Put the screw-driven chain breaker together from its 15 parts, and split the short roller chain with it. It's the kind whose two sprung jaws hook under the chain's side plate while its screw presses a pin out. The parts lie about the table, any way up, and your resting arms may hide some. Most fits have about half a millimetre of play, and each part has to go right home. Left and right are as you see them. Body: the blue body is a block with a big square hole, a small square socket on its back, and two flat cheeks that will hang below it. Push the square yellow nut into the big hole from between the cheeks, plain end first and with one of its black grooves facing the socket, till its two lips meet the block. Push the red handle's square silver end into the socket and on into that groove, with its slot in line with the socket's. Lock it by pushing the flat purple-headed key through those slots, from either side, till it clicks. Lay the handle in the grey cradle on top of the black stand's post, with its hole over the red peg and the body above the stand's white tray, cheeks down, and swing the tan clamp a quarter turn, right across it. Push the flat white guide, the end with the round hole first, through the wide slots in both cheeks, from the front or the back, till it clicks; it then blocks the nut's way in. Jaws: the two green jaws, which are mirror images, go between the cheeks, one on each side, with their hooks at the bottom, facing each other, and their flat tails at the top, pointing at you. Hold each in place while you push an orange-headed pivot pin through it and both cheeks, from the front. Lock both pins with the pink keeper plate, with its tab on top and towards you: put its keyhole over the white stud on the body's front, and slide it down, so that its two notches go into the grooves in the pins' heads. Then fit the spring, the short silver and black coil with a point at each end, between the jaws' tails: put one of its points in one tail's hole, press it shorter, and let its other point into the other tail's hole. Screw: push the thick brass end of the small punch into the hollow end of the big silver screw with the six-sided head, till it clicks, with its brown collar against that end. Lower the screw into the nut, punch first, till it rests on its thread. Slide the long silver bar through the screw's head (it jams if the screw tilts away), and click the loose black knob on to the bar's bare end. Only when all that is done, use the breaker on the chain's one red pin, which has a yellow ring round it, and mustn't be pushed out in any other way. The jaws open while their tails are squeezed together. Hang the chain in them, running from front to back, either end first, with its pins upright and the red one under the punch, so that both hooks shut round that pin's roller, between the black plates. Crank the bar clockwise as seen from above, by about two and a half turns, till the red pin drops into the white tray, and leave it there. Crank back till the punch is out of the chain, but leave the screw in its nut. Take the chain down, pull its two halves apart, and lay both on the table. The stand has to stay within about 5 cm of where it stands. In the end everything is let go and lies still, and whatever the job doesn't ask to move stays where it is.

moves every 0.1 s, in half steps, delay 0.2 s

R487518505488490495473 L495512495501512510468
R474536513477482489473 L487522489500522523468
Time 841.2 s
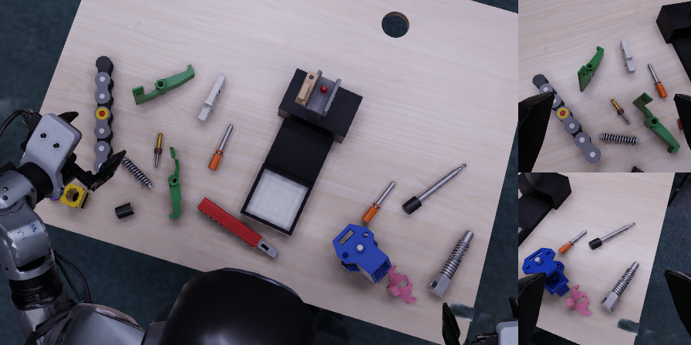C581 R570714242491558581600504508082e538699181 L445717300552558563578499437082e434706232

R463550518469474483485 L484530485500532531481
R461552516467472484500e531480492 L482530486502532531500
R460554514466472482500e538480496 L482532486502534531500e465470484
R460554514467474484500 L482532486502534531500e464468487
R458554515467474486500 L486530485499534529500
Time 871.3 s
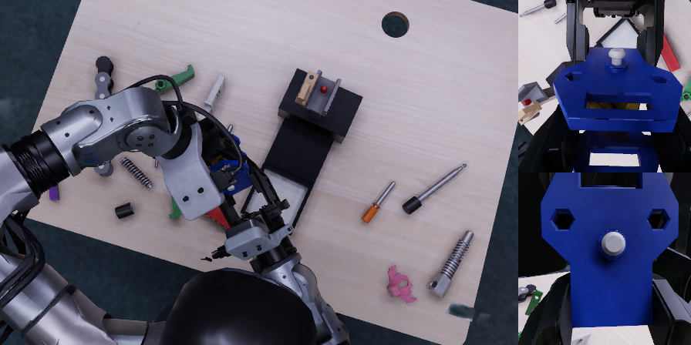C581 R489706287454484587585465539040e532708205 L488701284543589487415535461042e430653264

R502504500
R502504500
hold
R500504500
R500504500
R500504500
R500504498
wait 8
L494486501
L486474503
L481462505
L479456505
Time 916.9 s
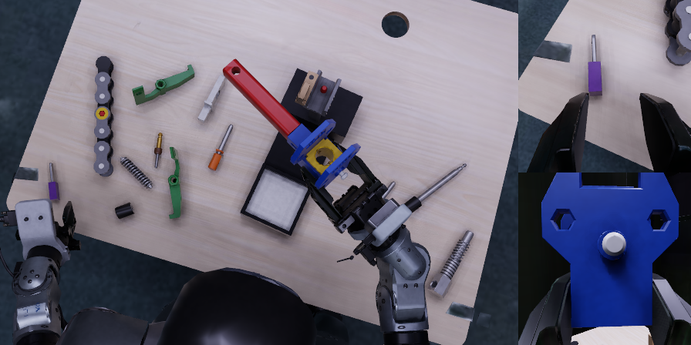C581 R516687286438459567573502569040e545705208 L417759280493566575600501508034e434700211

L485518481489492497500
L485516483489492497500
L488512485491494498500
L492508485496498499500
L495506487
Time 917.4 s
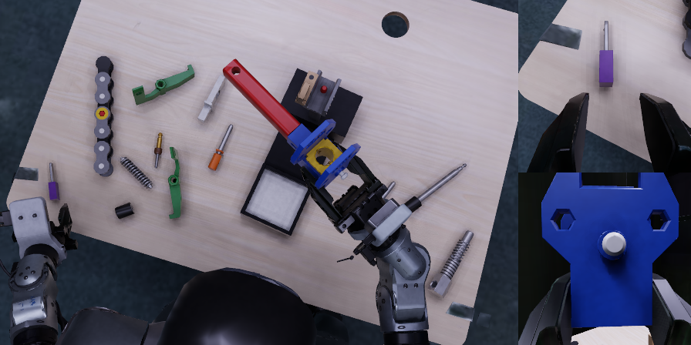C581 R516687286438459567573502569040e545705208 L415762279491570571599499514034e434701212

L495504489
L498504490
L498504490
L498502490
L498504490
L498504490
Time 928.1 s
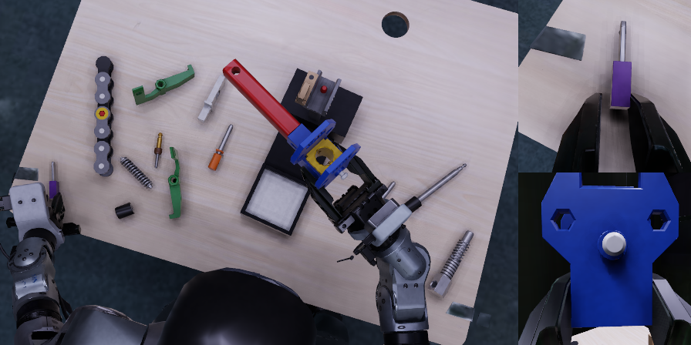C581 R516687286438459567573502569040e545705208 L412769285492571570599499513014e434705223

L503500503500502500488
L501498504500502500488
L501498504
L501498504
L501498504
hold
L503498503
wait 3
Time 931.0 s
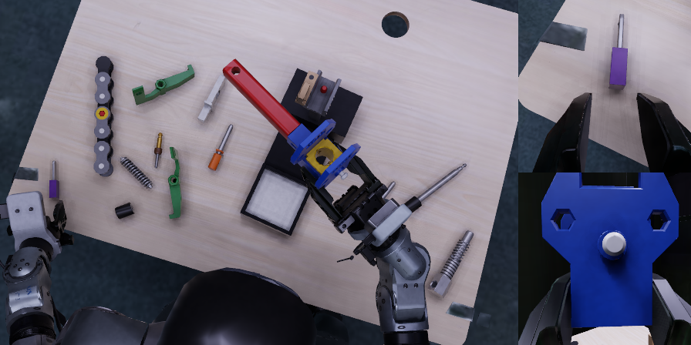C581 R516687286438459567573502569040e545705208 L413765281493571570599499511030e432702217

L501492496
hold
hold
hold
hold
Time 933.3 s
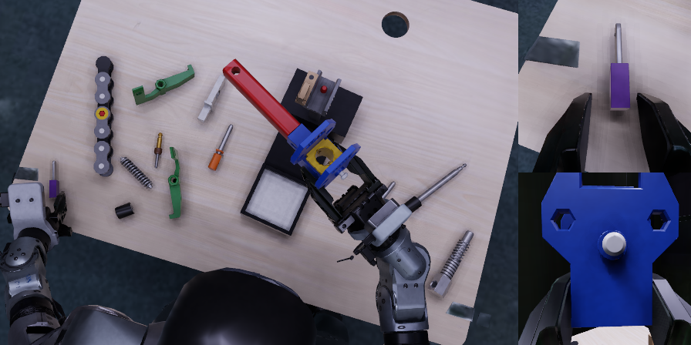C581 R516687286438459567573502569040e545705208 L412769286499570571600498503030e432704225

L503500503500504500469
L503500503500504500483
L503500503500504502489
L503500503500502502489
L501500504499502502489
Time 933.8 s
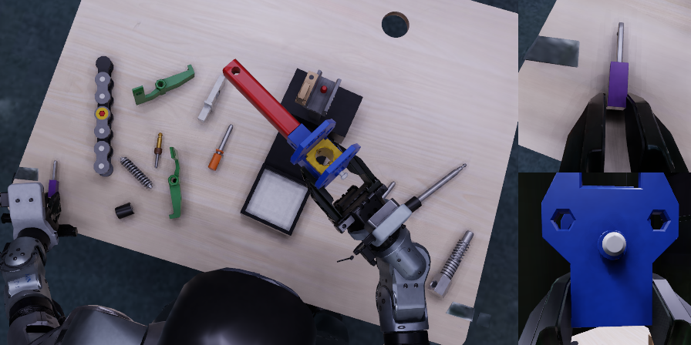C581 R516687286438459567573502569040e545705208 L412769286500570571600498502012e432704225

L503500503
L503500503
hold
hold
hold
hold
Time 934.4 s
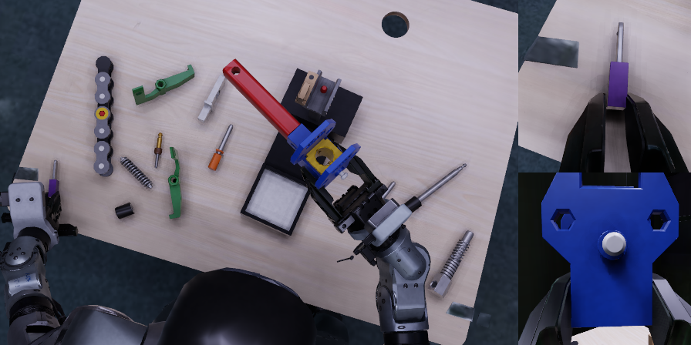C581 R516687286438459567573502569040e545705208 L412769286500570571600498502012e432704225

R500500500510504491490 L500484500
R500500498520508482490 L500466500500498500490
R502502500527510475490 L507454502500502494490
R504502499529510474490 L515448511502504485490
R504502499530508474490 L530458511500512475490
R504504499530506474490 L543470508498518468490
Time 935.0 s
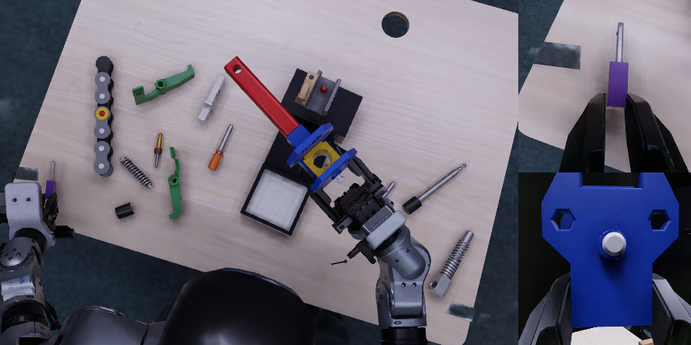C581 R516686285436457564574487566040e544705210 L413764285501572570600498500012e430701221

R504504499530504472490 L551476506497522464490
R504506499528504472490 L552474503496524462490
R502504500527502475490 L556470500495524462490
R502504500526500479490 L557470498494524460490
R502504500520498482490 L562468499494524460490
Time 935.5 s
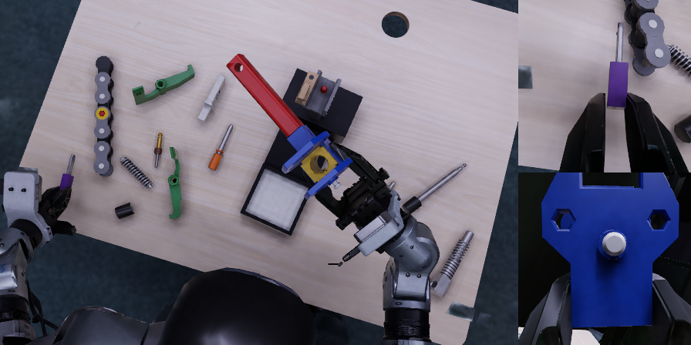C581 R516686285429457556570458557040e544705215 L422757286528570566596476485012e426698222

R504506499515500486490 L562466499494524460490
R504504501508500492490 L564464498494522460490
R504502501 L564460498494522460490
R503502503 L565458496494524460490
R505500503 L567456497496524460490
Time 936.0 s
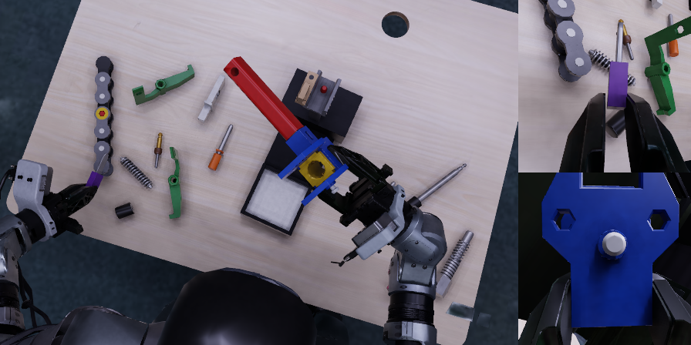C581 R516687285423459549563442552040e544704220 L435750286558561554581450470012e423696226

R505500503 L567452497496524460490
R505498503 L567450497494524460490
R503498503 L569448495495524462490
R503498503 L571446494495524462490
R503498503 L573444496496524460490
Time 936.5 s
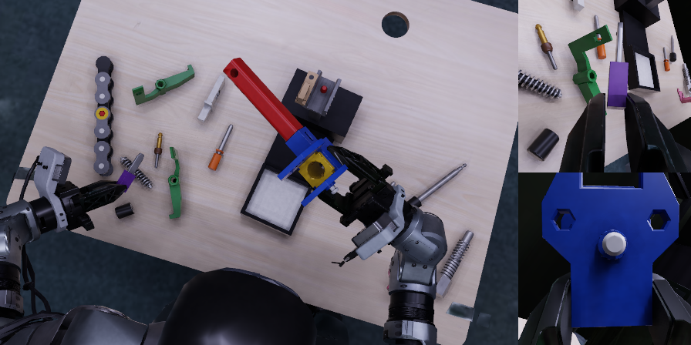C581 R516687284423459549563442552040e544704220 L449741285581544539557429460012e422695231

R503498503 L571442496496524460490
R503498503 L549458498497516472490
R503498503 L547458496496516474490
R503498503 L555450496497518472490
L547456498498516476490
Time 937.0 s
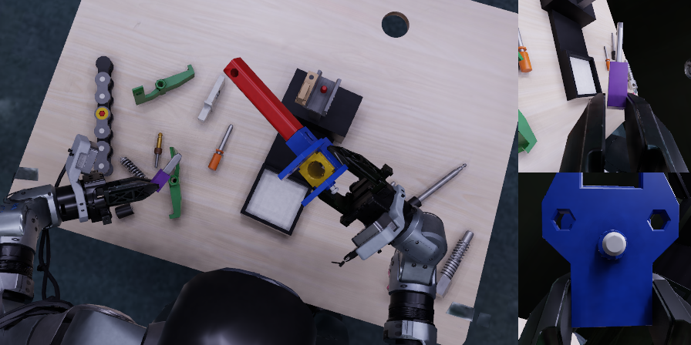C581 R516687285423459549563442551040e544704220 L463732283595523523531416455012e423696235

L550454495497516474490
L557448496497518470490
L551450497497516472490
L552450495495516472490
L559446495497516470490
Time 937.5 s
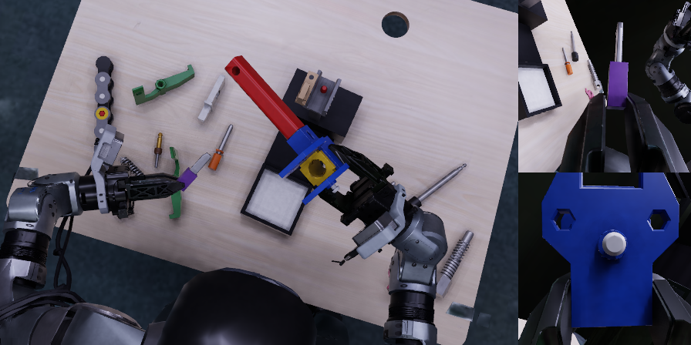C581 R516687285423459549564443551040e544704220 L474723283599507510510411455012e425698240

L553448497497516472490
L552448495497516472490
L556444494497518470490
L556444494497516472490
L548450496496514476490
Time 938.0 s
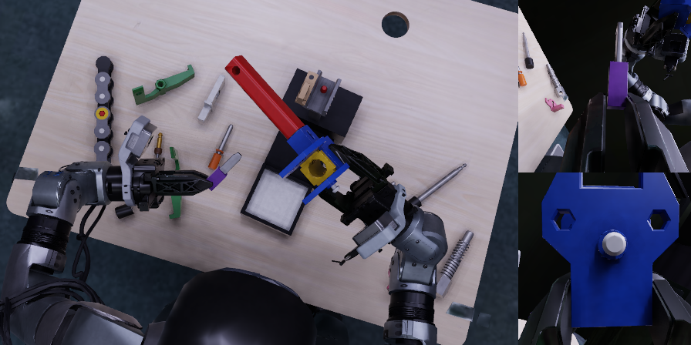C581 R516687285423459549564443551040e544704220 L485714281599489498489410458012e429700244

L544454495497512478490
L540456496498512478490
L534460496499510482490
L524468498499508486490
L520472499499506488490
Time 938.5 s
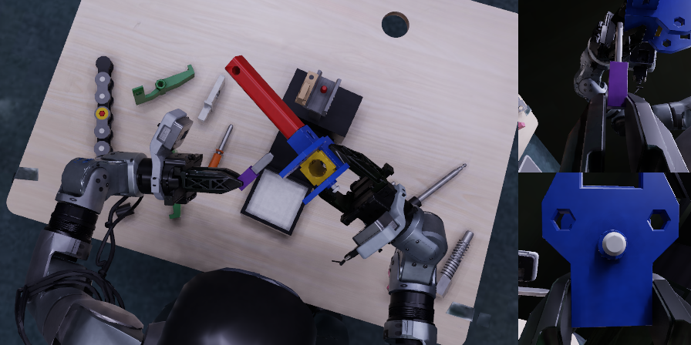C581 R516687285423459549564443551040e544704220 L495705280596474489472412462011e435703248

L518474499499506490490
L516474500499504490490
L515476500499504490490
L515478500501504489490
L513478501502504491490
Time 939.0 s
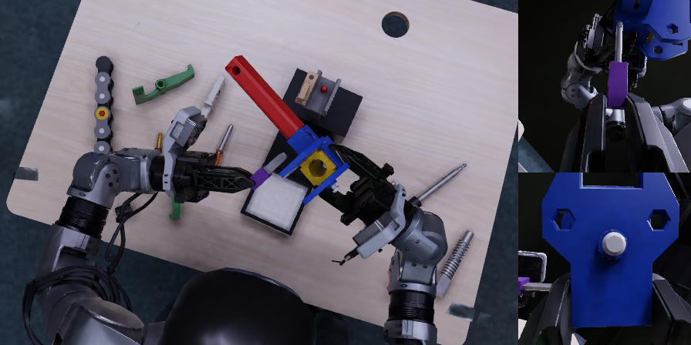C581 R516687285423459549564443551040e544704220 L499702280594469486466413464011e437704250

L513480501500504492490
L513478501500504492490
L509480502500502492490
L504484501500500494490
L504486501502500493490
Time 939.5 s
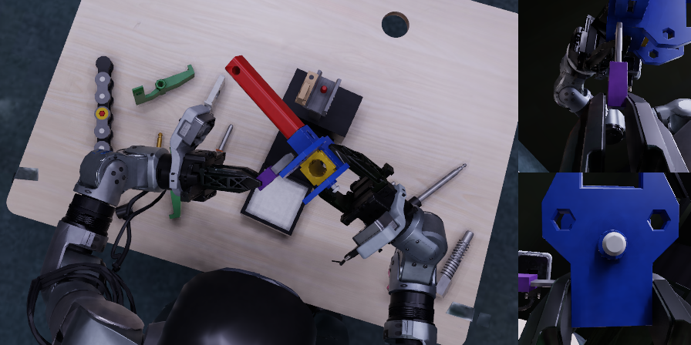C581 R516687285423459549564443551040e544704220 L501700279593467484463414465011e439704251

L502486501502502493490
L503486503502500493490
L503488503
L503488503
L503488503
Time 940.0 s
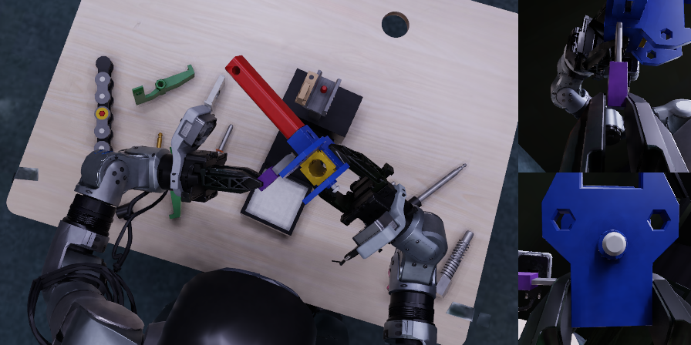C581 R516687285423459549564443551040e544704220 L501700279593466484462414465011e439704251

L503488503
L503488503
L503488503
L503488503
L503488503
L503488503
L500488502
L500492502
L500494502
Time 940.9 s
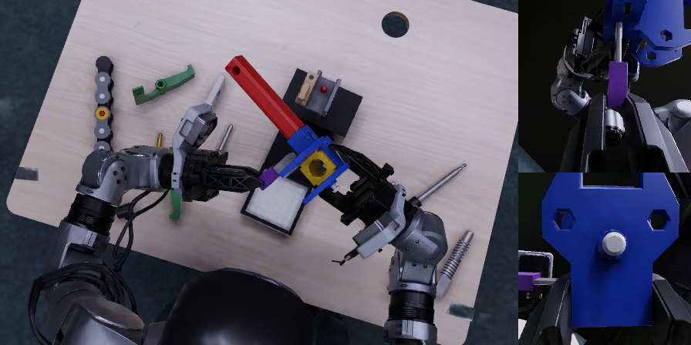C581 R516687285423459549564443551040e544704220 L501699279592466484462414465011e439705251

L500494500
L500496500
L500496500
L500496500
hold
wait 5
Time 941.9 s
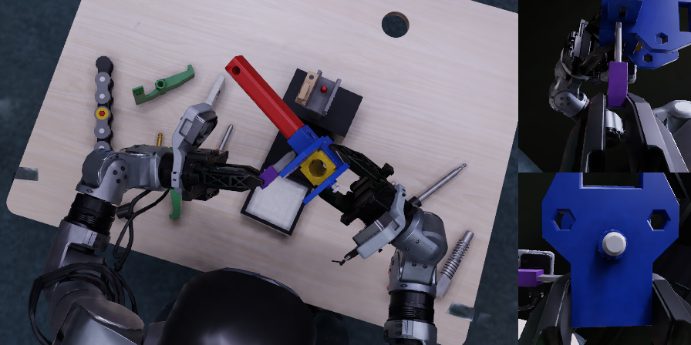C581 R516687285423459549564443551040e544704220 L501698279592464484461415464011e440705251

hold
L501498504497500497490
L504496507496498493490
L504498507496498493490
L501500504
L503498503
L505498505
L508496506
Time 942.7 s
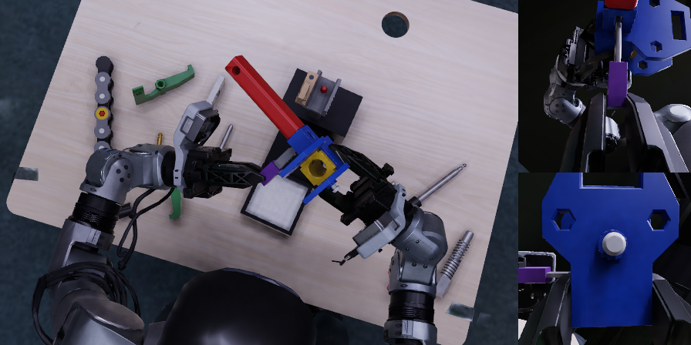C581 R516687285423459549564443551040e544704220 L502697280591460485458416465011e441705251

L508498506
L505498503
L503500503
hold
hold
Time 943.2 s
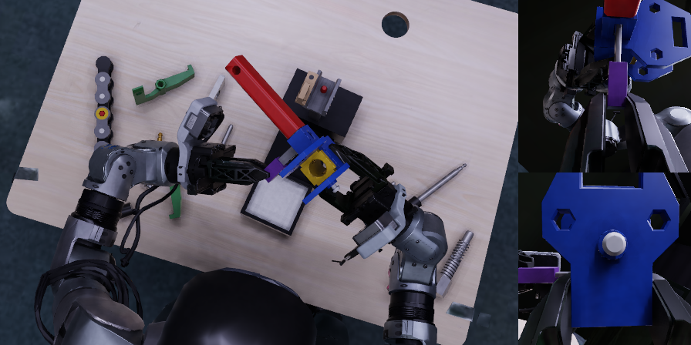C581 R516687285424459549564443551040e544704220 L503696281591460485458416465011e442705252

hold
hold
R495506497500498498490 L500498502
R491510496497496497490 L503492503501500498490
R488512495497496497490 L503490505
R486514493497494495490 L503488505503498495490
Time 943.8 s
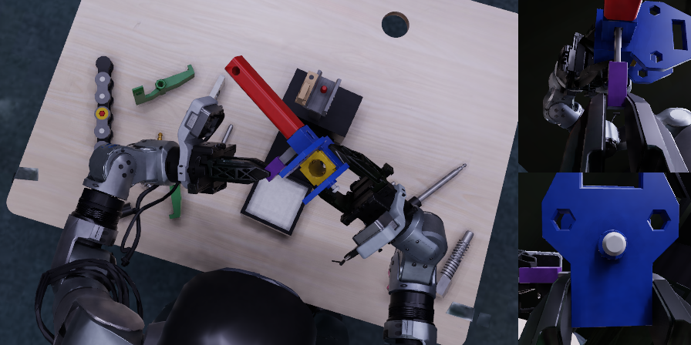C581 R516687285423459549564443551040e544704220 L503696282591461485458416465011e442705253

R488514493497496495490 L506486507
R490512494497496495490 L508484508
R495510495 L511482510
R493510496 L511482510
R493510496 L511482512
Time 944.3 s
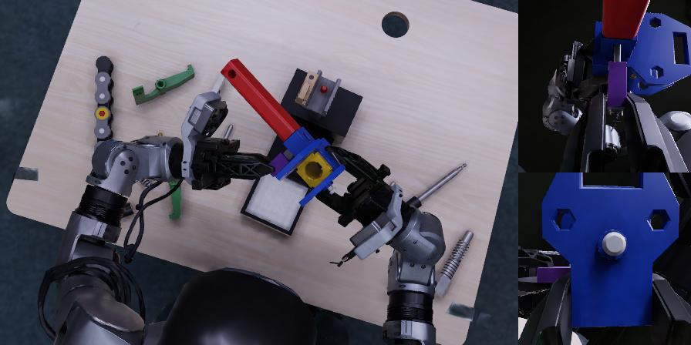C581 R515687284423459549563443552040e544704220 L505694283591460485458417464011e443705254

R493512496497496495490 L511482512
R492512494497496495490 L511482512
R490512494499496494490 L513482511
R485518491496492493490 L508482508
R481522488496490491490 L504482507505498495490
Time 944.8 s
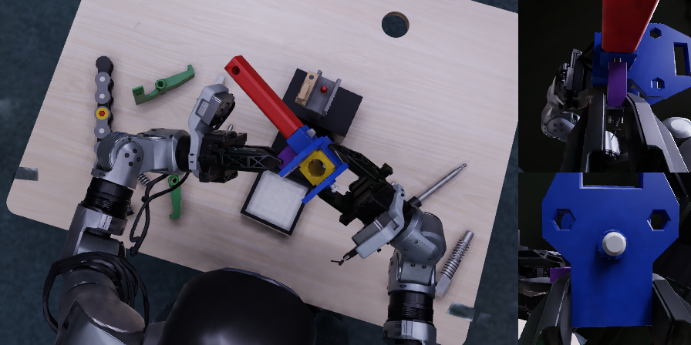C581 R516687285424458550564443552040e544704220 L507692285591460485458416465011e445704256

R479522489495490489490 L501484506504498493490
R481520488497492488490 L501482506504498493490
R483516490498492492490 L501486504505500495490
R487514491498494492490 L500490502
R490512492499496494490 L500492502503500497490
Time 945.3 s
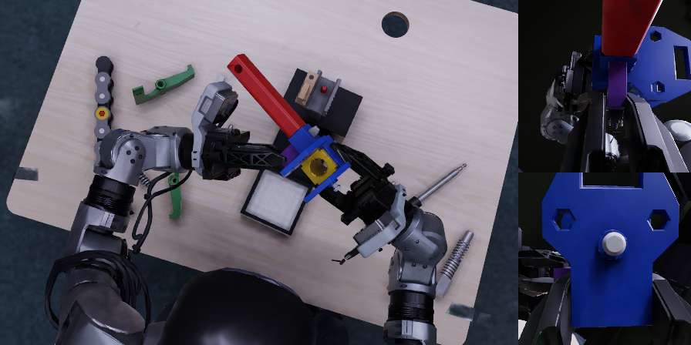C581 R516687285424458550565444551040e544704220 L508692285591461485458416466011e446704257

R492510494499496494490 L500494500
R495508495499498496490 L500496500
R495506495 L500498500502500500490
R497504497500498498490 L500500498
R497504497 L500500498
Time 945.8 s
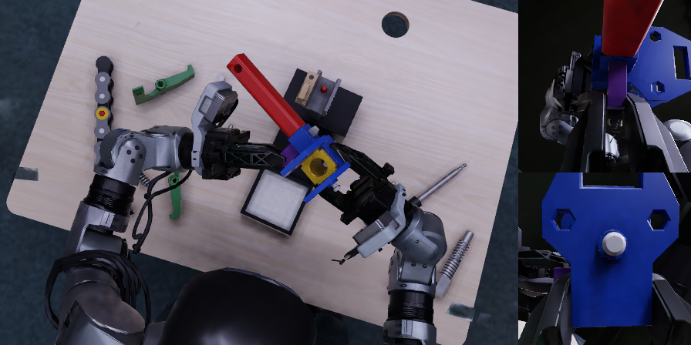C581 R516687285424458550565444551040e544704220 L508692285590460485457416466011e446704257

R495506495 L500498500
R495506495
R495506495
R495506495
R495506495
R495506497
R495504497
R495504497
R497504497
R497504497
R497504497
R495504497
R496504499
R496506499
R498506499
R498506499
R496506499
R496506499
R496506499
R496506499
R496506499
R498506499
R498506499
R496506499
R495506497 L500500500498500500514
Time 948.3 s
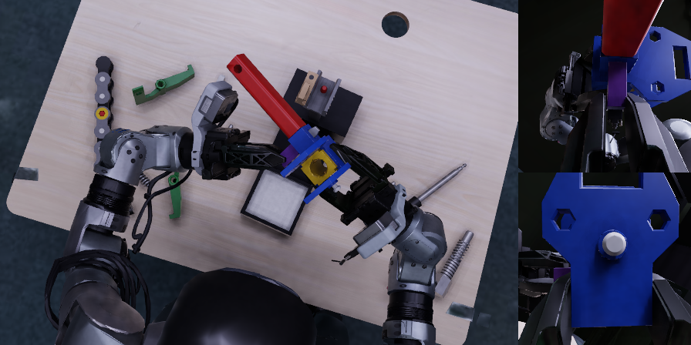C581 R516686285424458550565443551040e544704220 L508692285590460484457417465011e446704257

R495506497 L500500500498500500513
R498504499 L500500498498500500510
R505496503 L499504496
R505494503 L499506494
R505494503 L499508494
R505494503 L499506494
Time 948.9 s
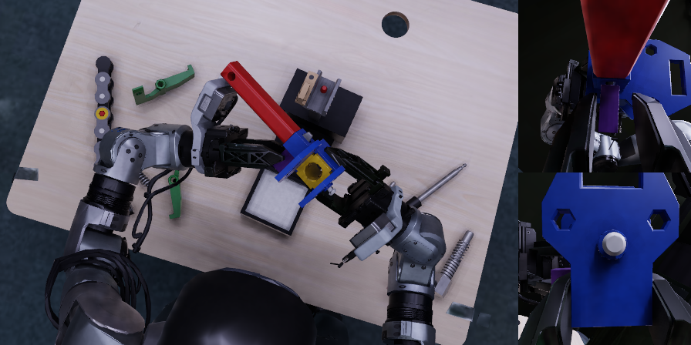C581 R515688284422460548562442553040e544704220 L508691286590460485457418463023e446704257

R505496505 L499508494
R505496505 L499506494
R505496505 L499508494
R505494503 L499508494
R505494503 L499508494
R505494503 L499508494
R505494503 L499508494
R505496503 L499506496
R505496503 L501504496
R505496503 L501502498
R505496503
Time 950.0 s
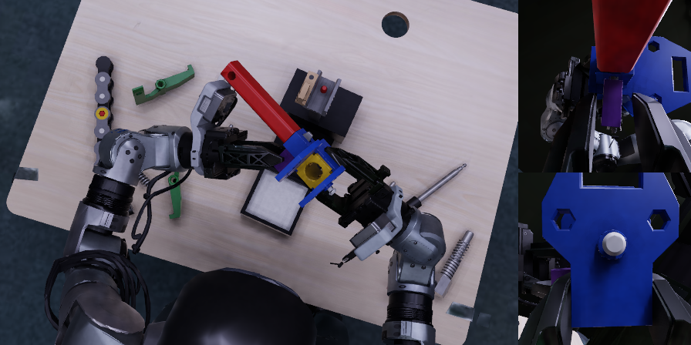C581 R515688284422460548562442553040e544704220 L508691286590460485457417464023e446704257

R505496503
R505496503
R505496503
R505496503
R503498503
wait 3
R500498500 L486506501
R498498499 L470512503
L456522505503498503500
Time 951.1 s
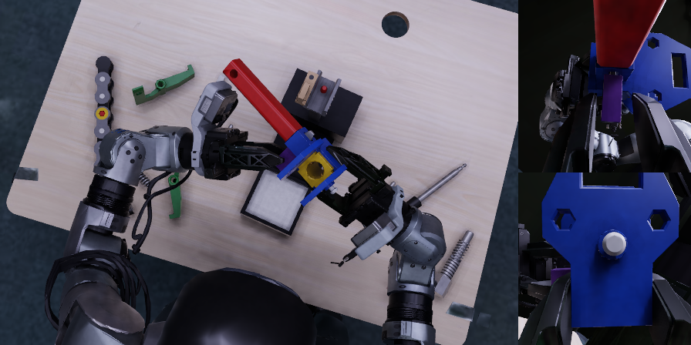C581 R515688284423459549563443552040e543704220 L508691285590460485457417465023e445704257

L450530506505498505500
R498502499 L469550493515496517500
L491566482522494530500
L507574469528494536534
L511572468530494538534
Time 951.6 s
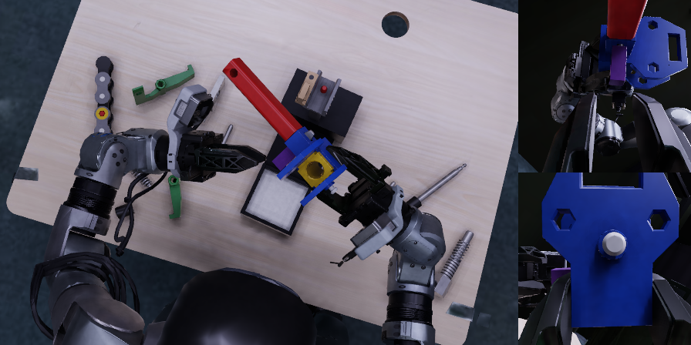C581 R515687284423459549564443552040e544704220 L500698285592465485462415462023e440703255

R498508499504494484490 L513572470532494537521
R497514497511490470490 L513572470533494539500
R497518497515488461490 L515572469533494539500
R499522496514488459490 L515572469531494540500
R499522496514488459490 L513570472530494538500
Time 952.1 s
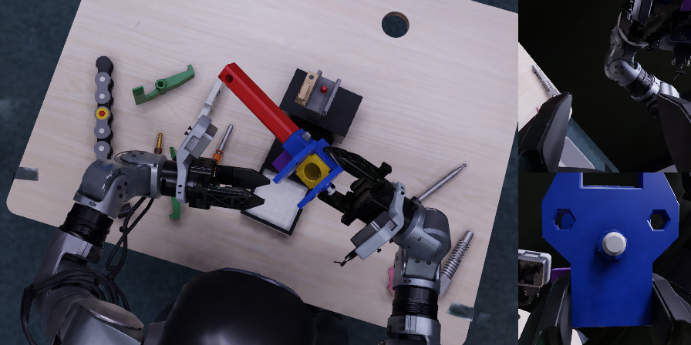C581 R515688284417465544555434552040e545703222 L502714277599495485487417445057e437704247

R500520498514488459490 L512568472530496536500
R500520498514488459490 L509556477526496529500
R500522498514488457490 L508546482520498524500
R501522498514490459490 L504526491514498513500
R501522498514490459490 L501512498508500506500
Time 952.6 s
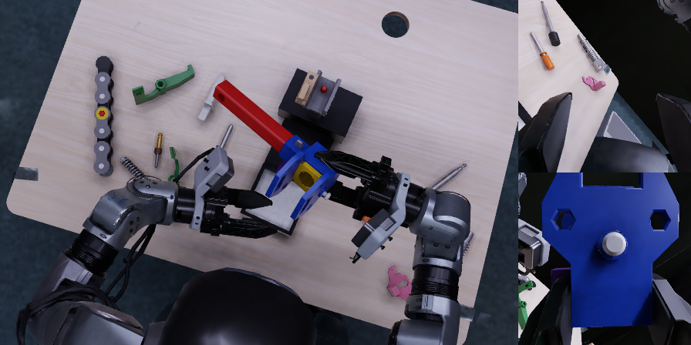C581 R514692283406488533527416547040e549698229 L505728271597522490509429431057e436706241

R501520498514488459490 L498506500
R502518500514488459490 L498504500
R502518500514488459490e523470517
R502518500514490459490e524470513
R502520500514490457490
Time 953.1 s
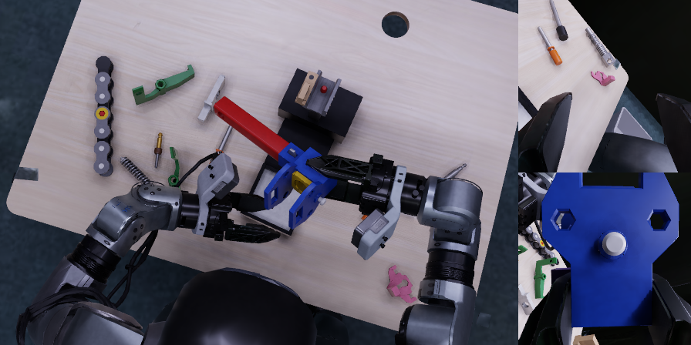C581 R513696282404515523495407537040e552694233 L505730270596526491512432428057e436706239

R498516499514488459490
R500512502517488461490
R505514503516490459490
R505514503516490459490
R505512503516490459490
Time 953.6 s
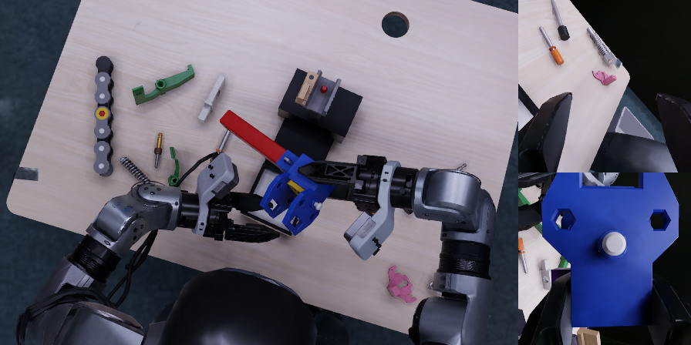C581 R513701281411542517463411525040e555689235 L505731270596527491512432427057e436706239

R505510505517490461490e515472509
R505512503516490459490e517472508
R505516503514490459490
R499512502515488461490
R503512505517490461490
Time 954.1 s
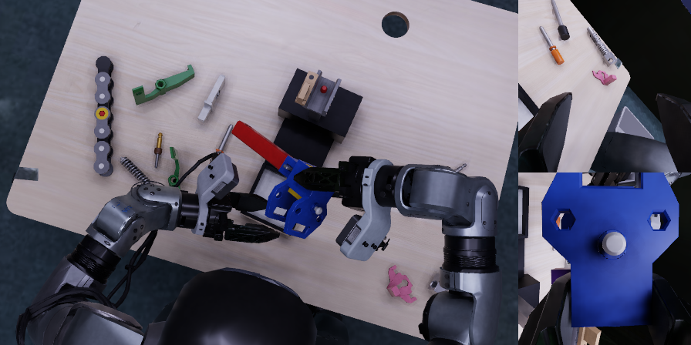C581 R513705280427566516435425509040e557686237 L505731270596527491512432427057e436706239

R505512505516490459490
R506512507516492459490e511472510
R506510507517492461490e511468512
R505514505516492459490
R501514504515490461490
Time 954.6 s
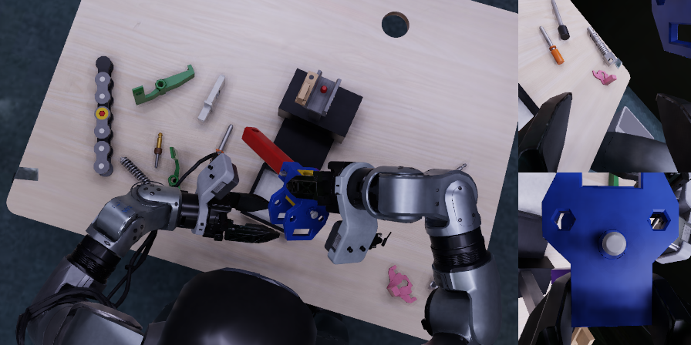C581 R513709280448583518415448493040e557683239 L505731270596527491512432427057e436706239

R506512507516492459490
R506512509519492460490e500474516
R506510509519492460490e501470518
R510512508518494458490
R505516505516494459490
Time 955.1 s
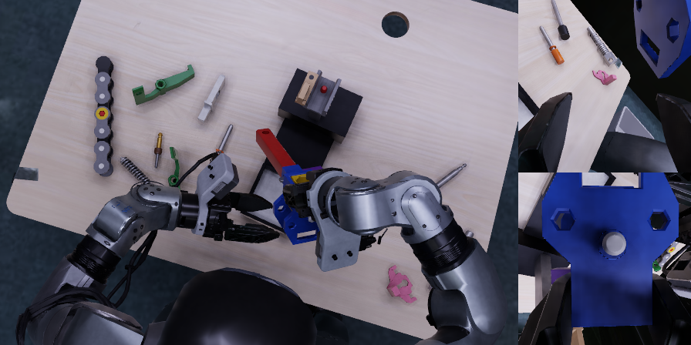C581 R513712279472593524405477479040e557679242 L505731270596527491512432427057e436706239

R508514508518494458490
R508524508515496469490e489486515
R508532508512500481490e498488507
R508534508508504490490
R504528509506504492490
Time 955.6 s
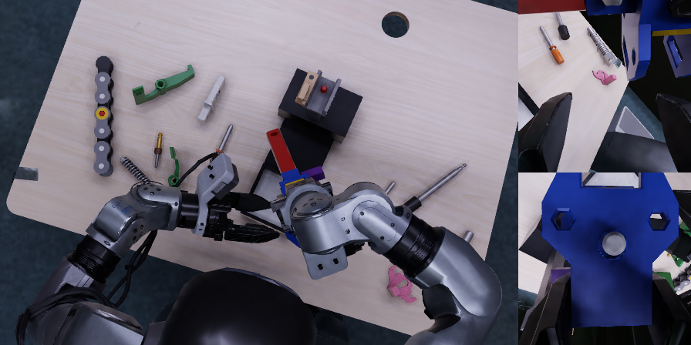C581 R512718278494595532405505469040e554677245 L505731270596527491512432427057e435706239

R505520511507506494490
R505514511505506497490e501492504
R509512512505506497490e503486503
R509508512505506497490
R505508511504506499490
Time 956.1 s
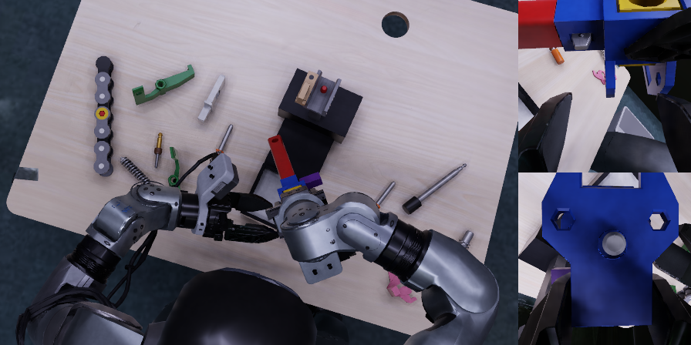C581 R512724277498594533405509469040e554678245 L505731270596527491512432427057e435706239

R508504515506506499490
R505506513504506499490
R508506515506506499490
R508502515504508499490e503490503
R510498514506508499490e503488503
